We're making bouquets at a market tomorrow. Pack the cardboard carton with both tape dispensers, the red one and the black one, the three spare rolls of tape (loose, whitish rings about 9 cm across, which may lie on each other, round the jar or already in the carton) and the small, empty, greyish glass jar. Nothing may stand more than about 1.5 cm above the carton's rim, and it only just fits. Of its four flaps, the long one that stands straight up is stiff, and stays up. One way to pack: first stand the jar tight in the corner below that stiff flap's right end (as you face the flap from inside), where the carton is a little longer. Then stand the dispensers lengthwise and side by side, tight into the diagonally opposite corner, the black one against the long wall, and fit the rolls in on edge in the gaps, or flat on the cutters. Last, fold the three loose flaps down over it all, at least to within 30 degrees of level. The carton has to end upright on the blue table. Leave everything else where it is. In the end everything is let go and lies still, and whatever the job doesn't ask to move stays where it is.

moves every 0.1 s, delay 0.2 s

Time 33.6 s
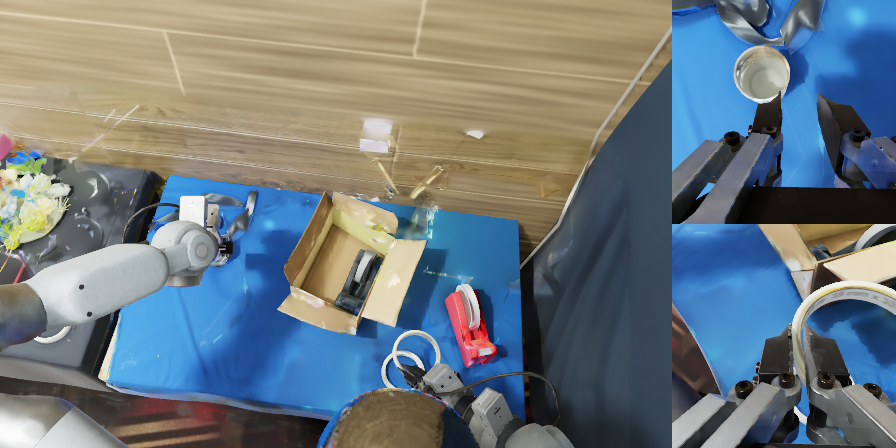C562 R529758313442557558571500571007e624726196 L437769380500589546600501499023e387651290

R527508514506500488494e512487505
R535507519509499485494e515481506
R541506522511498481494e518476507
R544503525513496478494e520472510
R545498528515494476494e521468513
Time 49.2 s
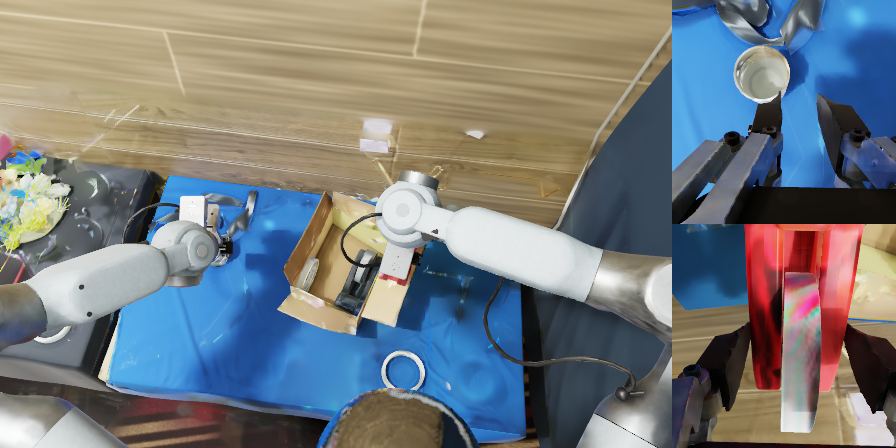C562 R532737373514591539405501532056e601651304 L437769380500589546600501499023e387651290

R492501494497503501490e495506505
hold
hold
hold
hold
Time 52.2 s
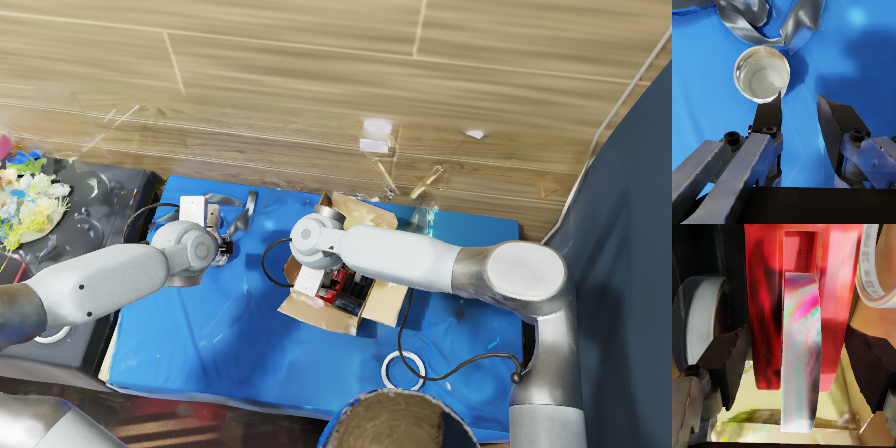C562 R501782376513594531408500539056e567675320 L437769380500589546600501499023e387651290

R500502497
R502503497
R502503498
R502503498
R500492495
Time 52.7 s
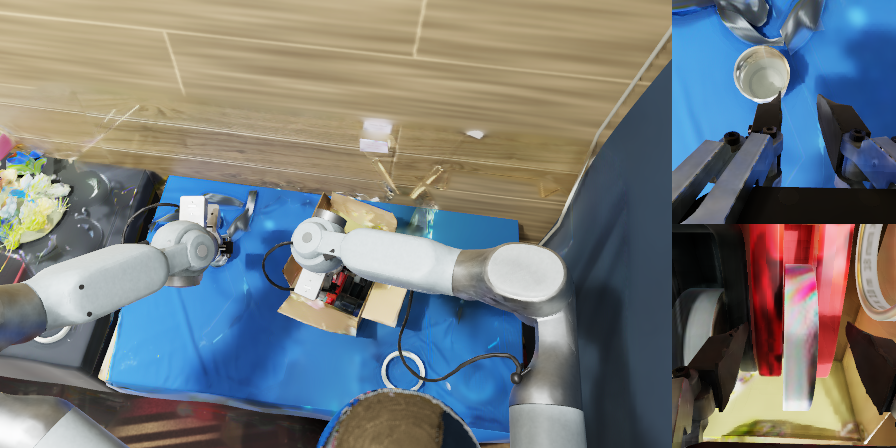C562 R501783375512595530408499539061e568676320 L437769380500589546600501499023e387651290

R498481492
R497469494
R497464496
R498458498501500500467
R498453499501499500467
R499451500501499500475
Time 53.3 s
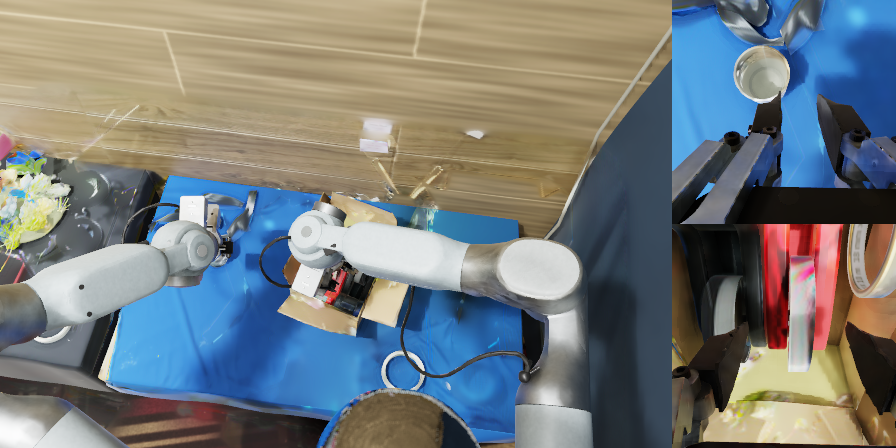C562 R500771372512595529408500539057e570669319 L437769380500589546600501499023e387651290

R499451500501500500492
R499460500
R499467500
R500483499e497480495
R500494500e496486496
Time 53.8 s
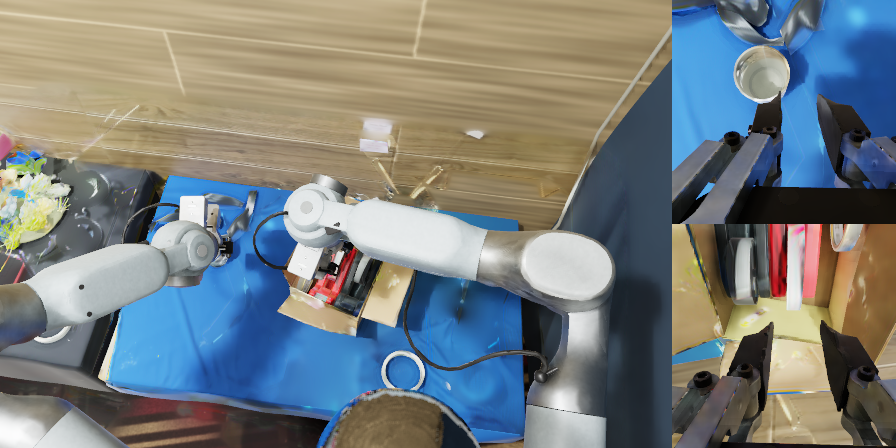C562 R500750372512594530408499539029e572658317 L437769380500589546600501499023e387651290

hold
hold
hold
hold
R505500497497500500500e504499499
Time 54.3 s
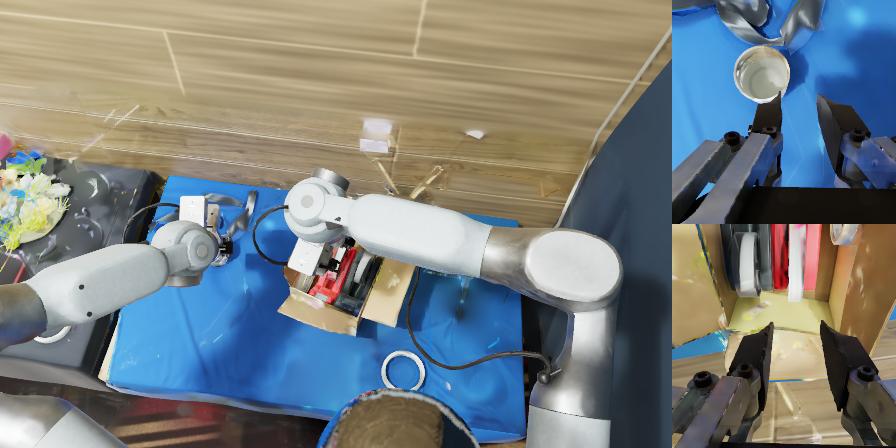C562 R500747372512594530408499539029e573654315 L437769380500589546600501499023e387651290

R520499488491501503500e520498495
R540495478484504506500e542495489
R552489468479505510500e558494481
R550483460478504515500e564495474
R544477458479504518500e565498469
R535473461483503518500e557500468
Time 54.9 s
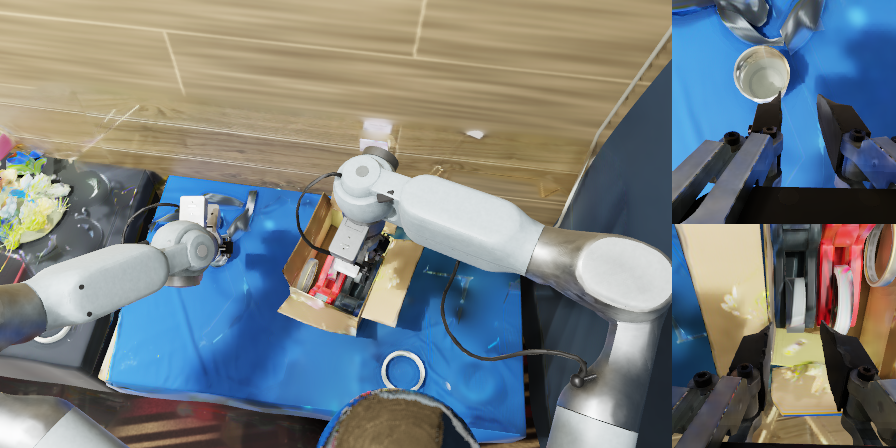C562 R514745359501600504409500542029e588653311 L437769380500589546600501499023e387651290

R524475470488501516500e544501471
R514482481493500511500e527501481
R506493493497500504500e511501492
R502499498
hold
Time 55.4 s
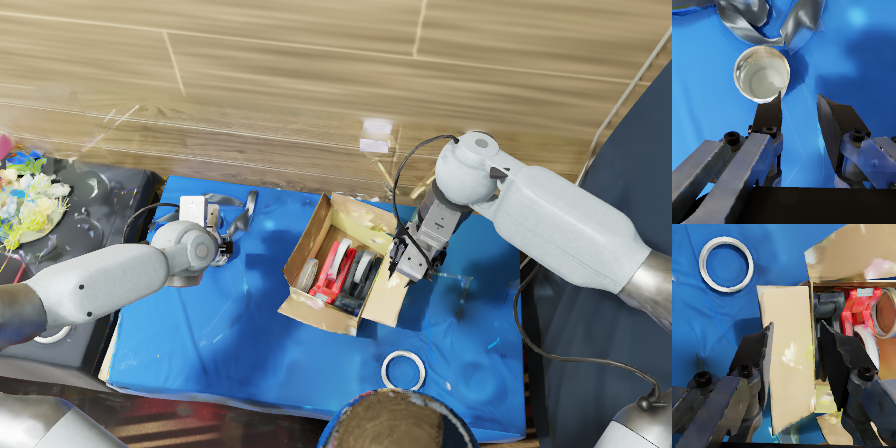C562 R527734345476595481412487546029e611653299 L437769380500589546600501499023e387651290

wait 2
R506512496496503503500e506509498
R519543486485509510500e520531494
R539582471472518517500e534556486
R555608456465527521500e542570475
R561610444466531520500e541568464
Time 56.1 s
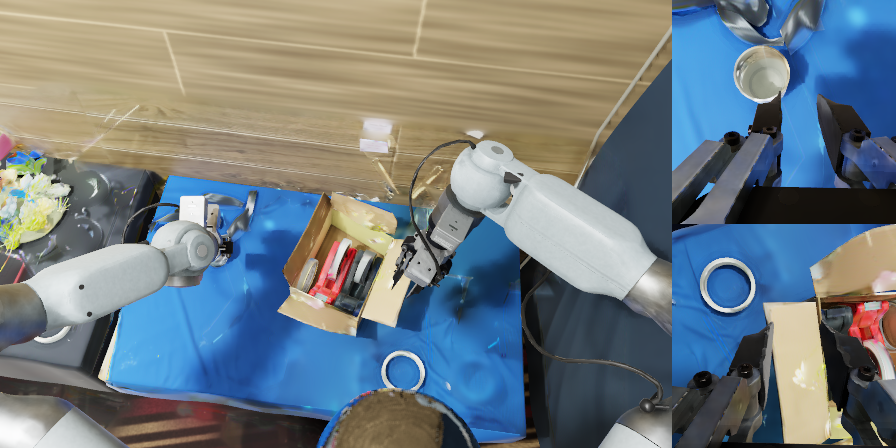C562 R533748338461585466419486557029e617663295 L437769380500589546600501499023e387651290

R558593443472529514500e533554461
R540560458482520507500e520533471
R518525483493509502500e508512487
R503504500
R500499503
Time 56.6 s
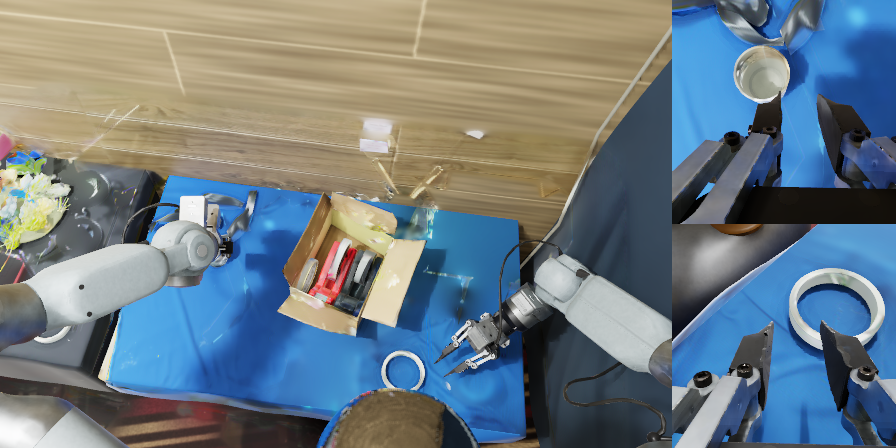C562 R554785317430557458449501586029e631685283 L437769380500589546600501499023e387651290

hold
hold
R491504496
R482509491
R474514482
R471517479
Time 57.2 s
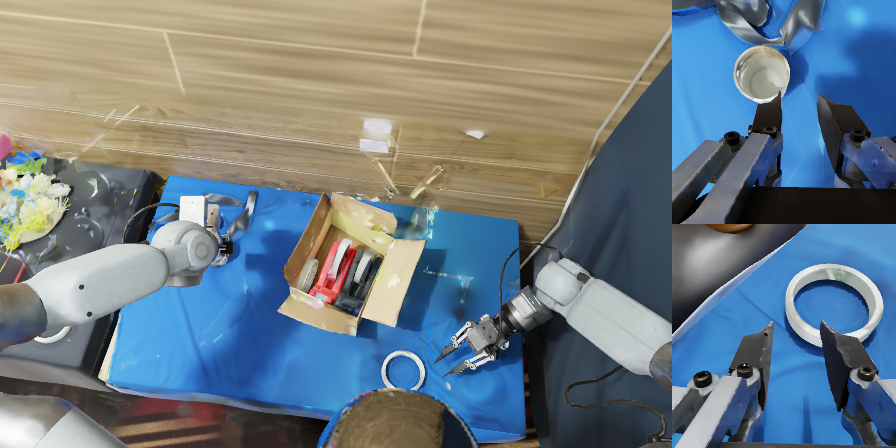C562 R552787317429558460450500587029e631686283 L437769380500589546600501499023e387651290

R479512484
R486512488
R488516492
R488517490
R490514491
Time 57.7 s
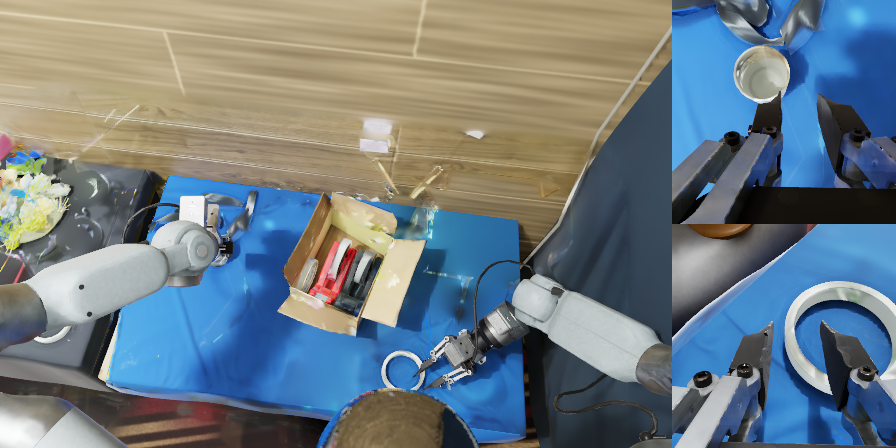C562 R543793311429557459450500587029e630689285 L437769380500589546600501499023e387651290

R495508495500500500471
R498503497500500500471e497497504
R500501498499500500480e498496504
R500500498499499500492
R500500499500500500492
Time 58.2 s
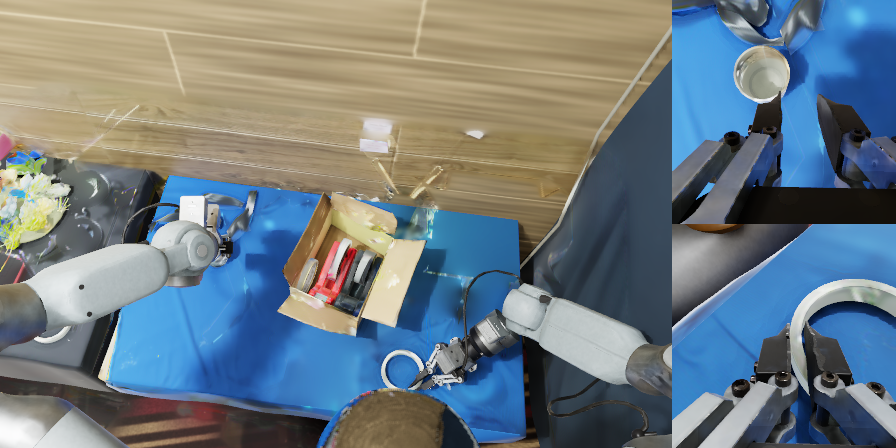C562 R539798309429557459450500587009e628691286 L437769380500589546600501499023e387651290

R501500499500500500492
R500486499
R500472499
R500456501
R499449500
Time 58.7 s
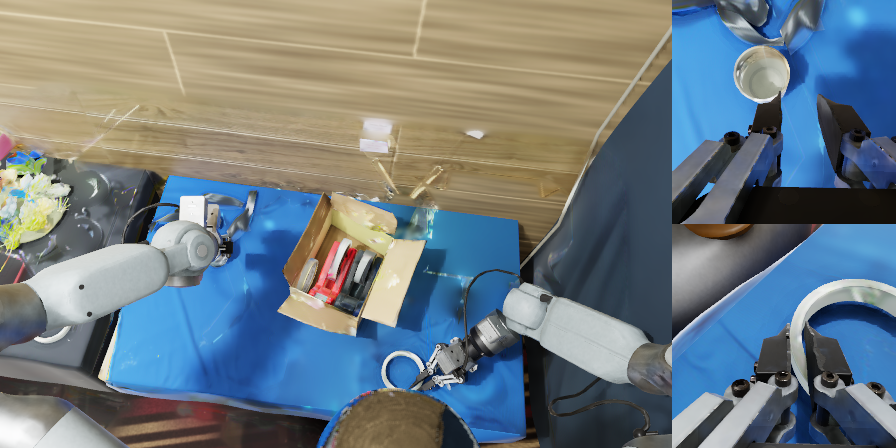C562 R540795309429557459450501587009e629688286 L437769380500589546600501499023e387651290

R498445501
R498445500
R499446500
R499447500
R499455500
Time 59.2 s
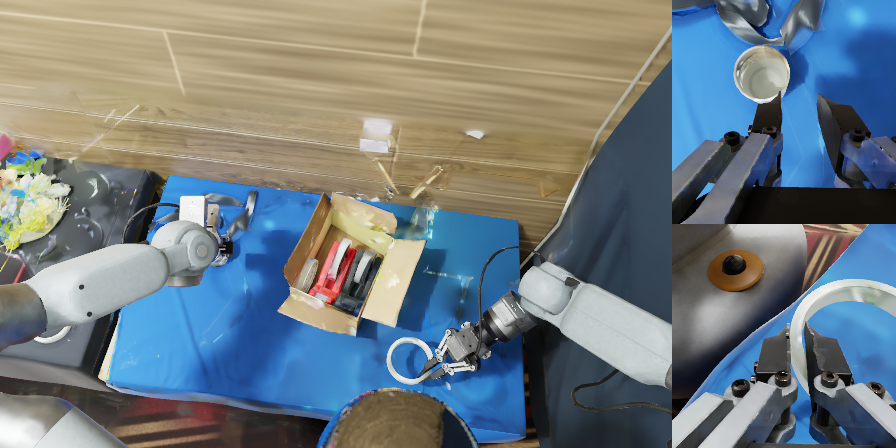C562 R540770309429557459450501587009e634677278 L437769380500589546600501499023e387651290

R499464500
R500481499
R500493500
hold
hold
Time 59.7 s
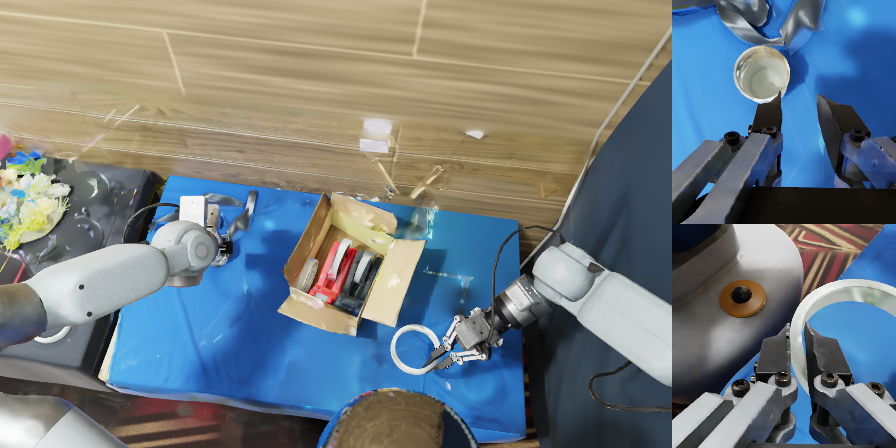C562 R539753309429557459450500587009e637670272 L437769380500589546600501499023e387651290

hold
R498500503504497498492
R495500507508493497492
R490499512512489496492
R489499514514488495492
R489498514515487496492
R489498514515487496492e486483518
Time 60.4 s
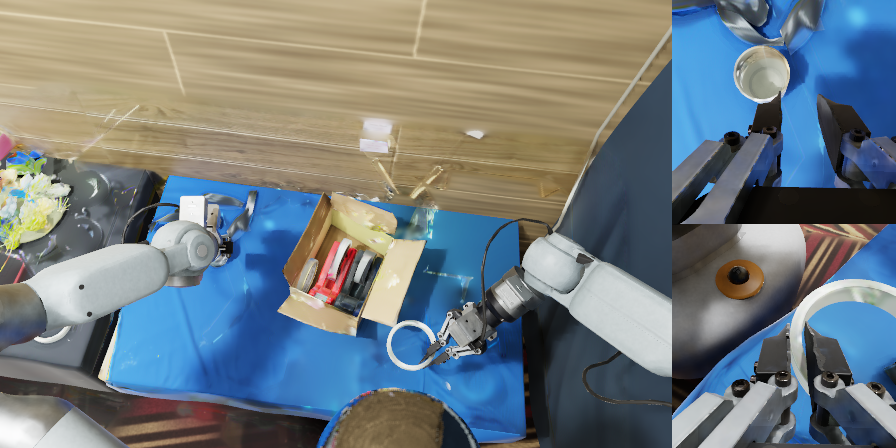C562 R538754312437566459441493580009e635668276 L437769380500589546600501499023e387651290

R489499514514487496492e485482518
R489499513514486495492
R489500514514487496492
R488498515515487497492
R488499514514487497492
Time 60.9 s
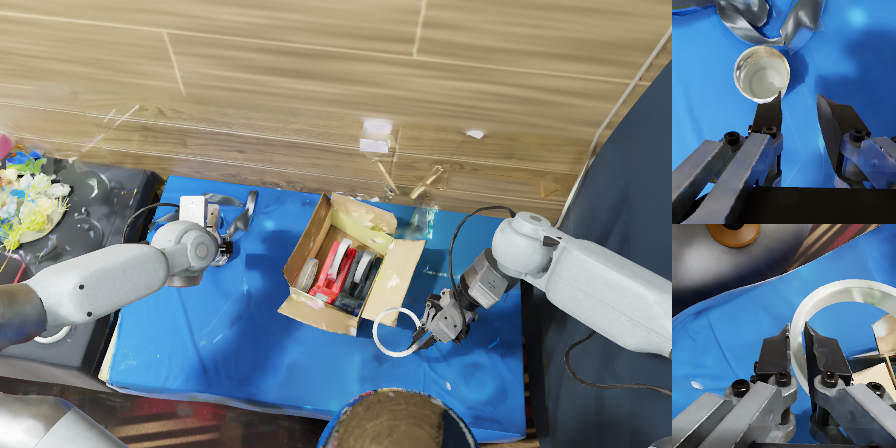C562 R534754319451580465423480561009e628661284 L437769380500589546600501499023e387651290

R487498514514486497492
R487499515514486497492
R487498515514486497492
R486499514514486497492
R486498515514486498492
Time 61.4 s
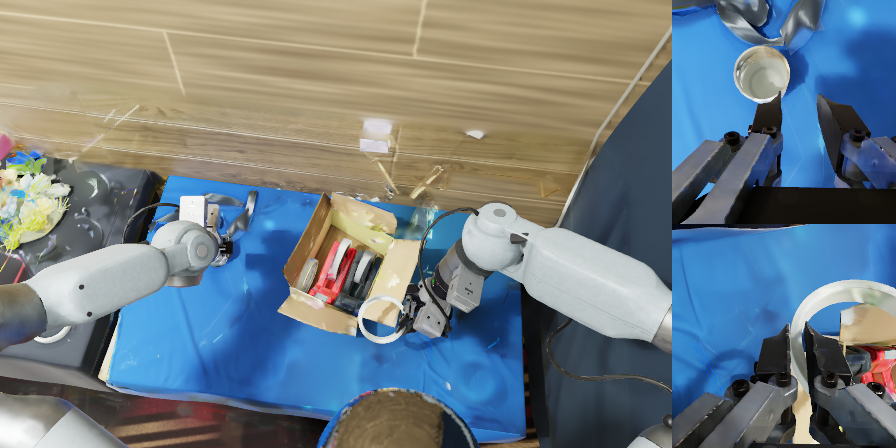C562 R529754328463590477411472535009e622658290 L437769380500589546600501499023e387651290

R486499514514486498492e492502509
R486499515514486498492e493503509
R485499513513486498492
R485499514513486498492
R485500515513485498492
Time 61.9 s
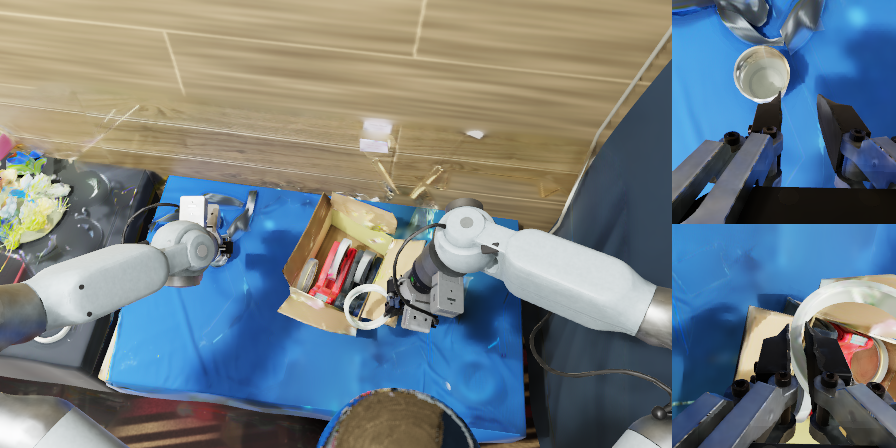C562 R523754336471596494404471505009e618657294 L437769380500589546600501499023e387651290

R485500514513485497492
R485500514513486497492
R484500514513486498492
R485501515512486498492
R485501515512485497492
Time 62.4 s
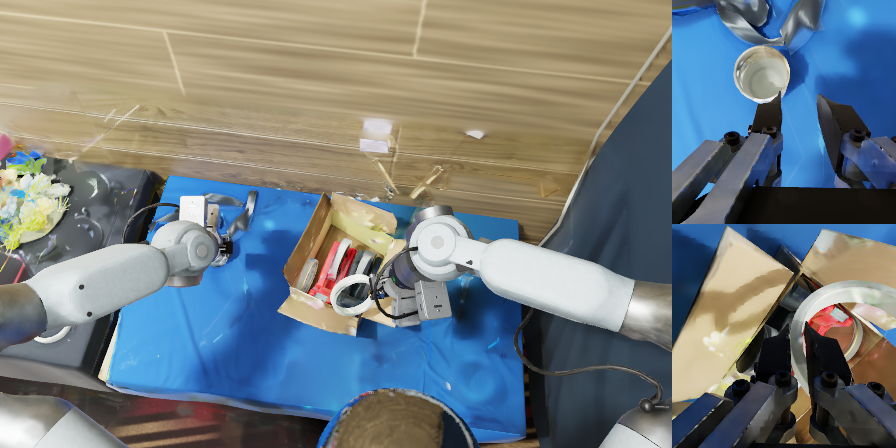C562 R517753346475596512406479475009e614657298 L437769380500589546600501499023e387651290

R484500515512485497492
R484500514512486497492e488493507
R485501515513486497492e487489506
R486501516513486496492
R487501515512486496492
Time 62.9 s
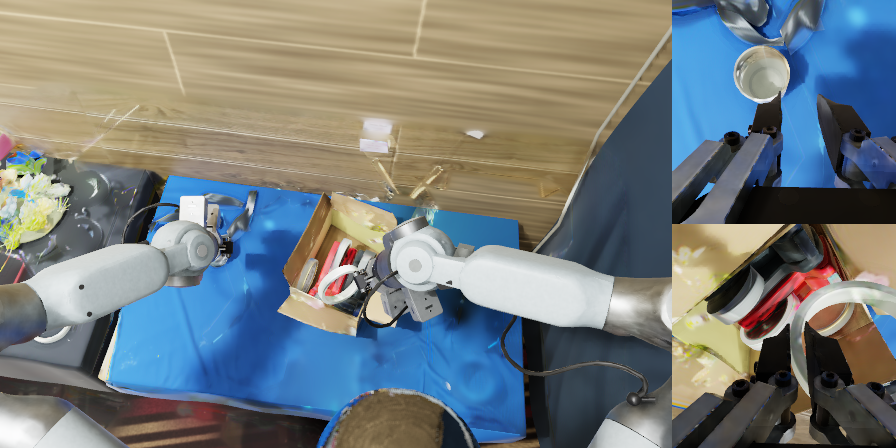C562 R510753355475593528415493448009e609657301 L437769380500589546600501499023e387651290

R485501515512486496492
R486503516512486496492e483486506
R485503515512486496492e480480506
R490502518513486494492
R489504518512487495492
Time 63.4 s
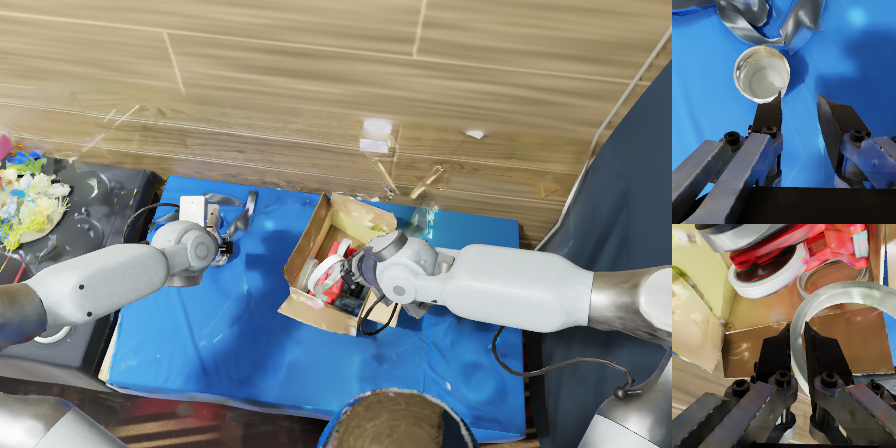C562 R502753364471585543431512429009e604655304 L437769380500589546600501499023e387651290

R488508516512487495492
R489510514511487495492e483494507
R494509507506492497492e485492504
R497507508506494497492
R495507510507493497492
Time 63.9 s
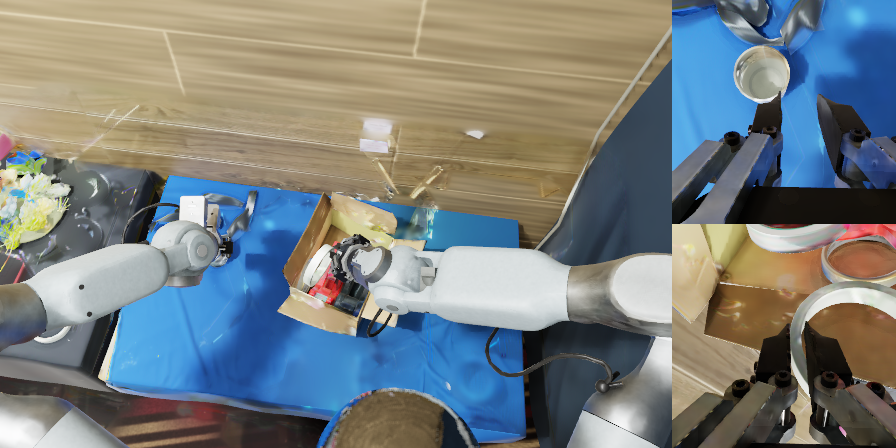C562 R497755372466577553450533420009e597652307 L437769380500589546600501499023e387651290

R494509507505493497492
R496508505504495497492
R498505504503497498492
R498505503503497498492
R497505504503496498492
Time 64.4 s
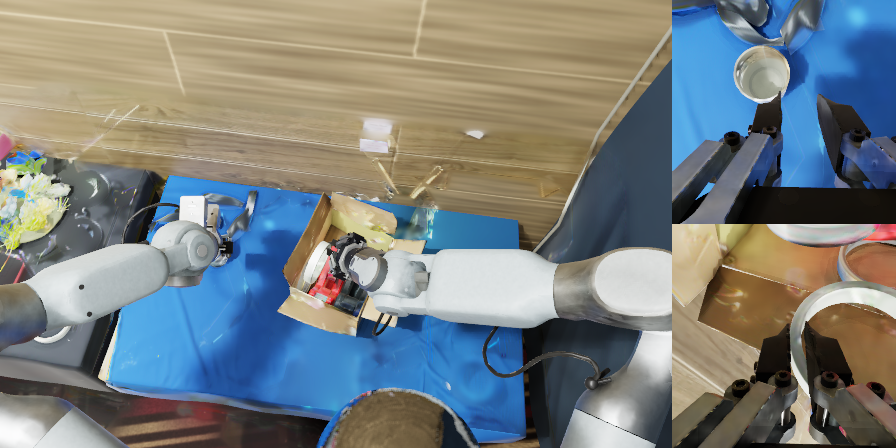C562 R495758375464573557460544419009e593651309 L437769380500589546600501499023e387651290

R496507504503496498492e500511504
R497507505504496498492e502513504
R499505502
R500501502
hold
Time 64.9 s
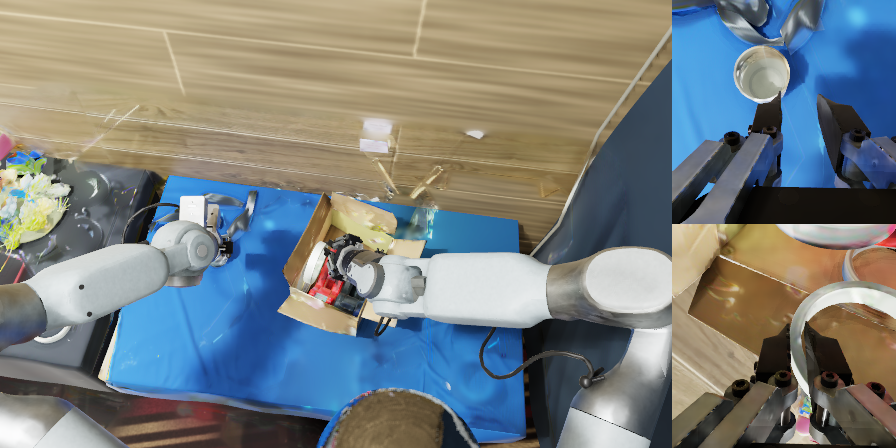C562 R493760377462571559467550420009e592654310 L437769380500589546600501499023e387651290

hold
R499502501502500499492
R499504501504500498492
R497506498505499497492
R497507496505499497492
R497507497505499497492e498514505
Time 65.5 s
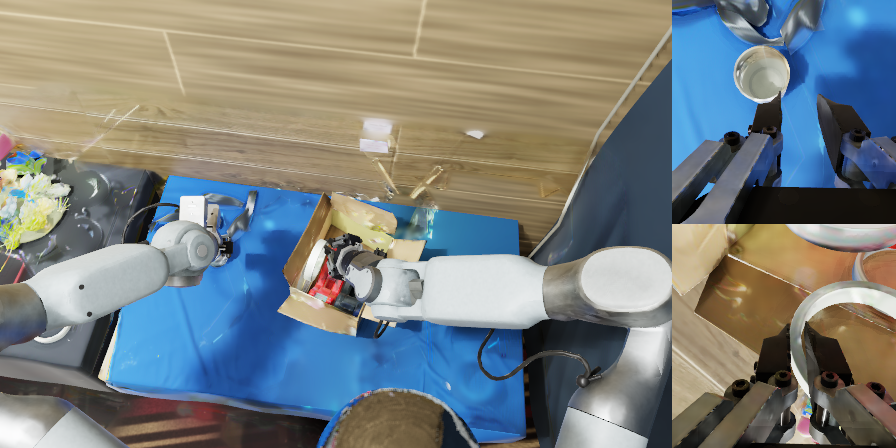C562 R493760378463569563467554422009e591656311 L437769380500589546600501499023e387651290

R497508497505499497492e499516505
R495512497503500499492
R493515498
R493518499
R496518501
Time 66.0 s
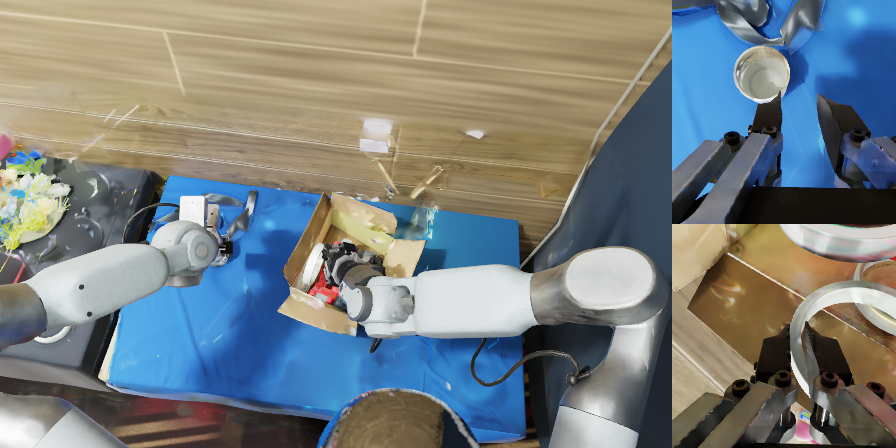C562 R492764378466565568470561427009e590662313 L437769380500589546600501499023e387651290

R498520500e499521504
R499520500e501523503
R500520500
R501518502
R500516501
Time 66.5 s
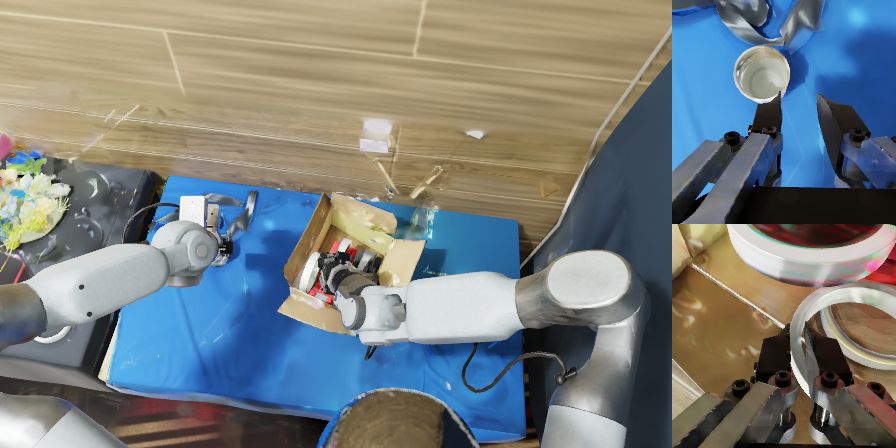C562 R490773377465565568470561427009e588670315 L437769380500589546600501499023e387651290

R500515499
R499509500501500500514e502513500
R499504500501500499507e503510500
R500501500500500500505
R500499502
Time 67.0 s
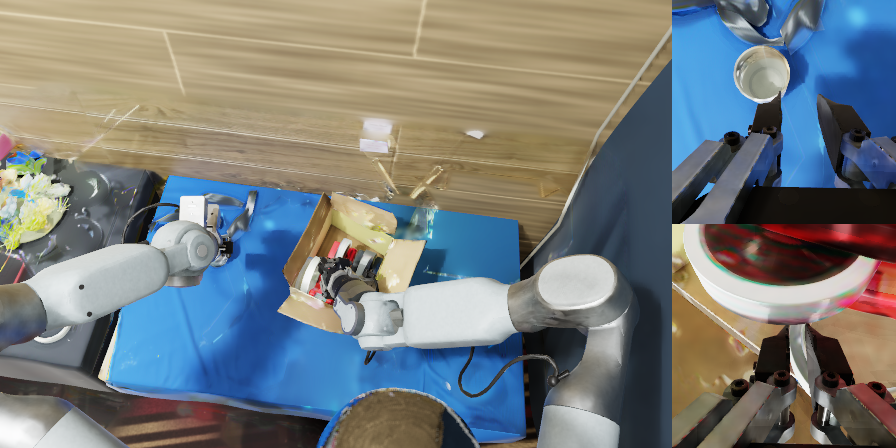C562 R490780377466564568470562427013e587675316 L437769380500589546600501499023e387651290

hold
hold
R502489493
R506478486
R505463487
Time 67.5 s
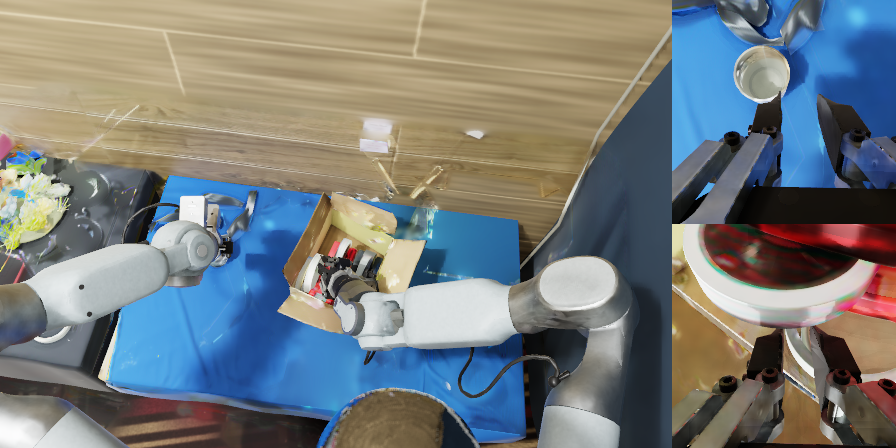C562 R491779377466564568470562427016e588675315 L437769380500589546600501499023e387651290

R503455491
R500446494
R500444495
R499451496e501455488
R500460497e496456488
